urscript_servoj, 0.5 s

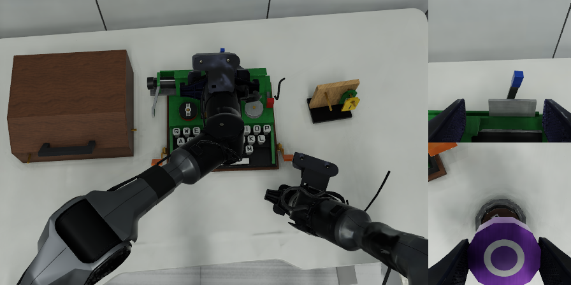R joints 40 91 -35 -30 34 85, 236 -201 52, 28 -12 -95, -39 -92 1, 54. L joints -49 134 -108 70 46 -92, 487 -54 161, 87 0 -49, -1 -100 -1, 61. Camera 23 -17 946, 37 -2 -93, -7 -100 0
servoj([0.6987, 1.5853, -0.6155, -0.5264, 0.5997, 1.4831]) # right
rq_move(117) # right
servoj([-0.8593, 2.3309, -1.8782, 1.2140, 0.8048, -1.6018]) # left
rq_move(100) # left

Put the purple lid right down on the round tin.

servoj([0.7013, 1.5893, -0.6155, -0.5330, 0.5982, 1.4866]) # right
rq_move(145) # right
servoj([-0.8615, 2.3406, -1.8801, 1.2326, 0.7859, -1.6177]) # left
rq_move(98) # left
